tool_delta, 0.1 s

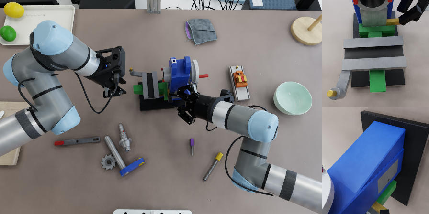R 52 660 271, -70 56 45, 3 64 -76, 33. L -125 659 315, 39 92 4, 4 2 -100, 37. Camera 774, 1 94 34, 100 -1 0

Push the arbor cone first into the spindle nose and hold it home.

R500500500500500500499 L489530514500499530501
